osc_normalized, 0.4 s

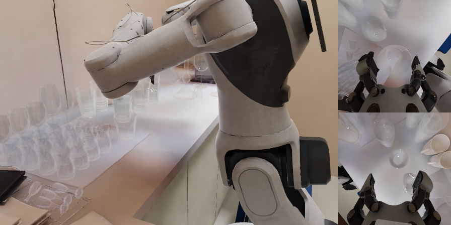R 473 -276 205, 29 50 -82, 86 -51 -1, 108. L 403 -72 193, 25 -43 -87, -87 -50 0, 94. Camera -185 946 509, 39 -85 -35, -91 -41 -1

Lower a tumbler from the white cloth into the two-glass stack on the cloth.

[-0.109, -0.122, 0.170, 0.063, -0.045, 0.019, -0.81, 0.151, -0.063, 0.084, 0.003, -0.004, 0.094, -0.05]
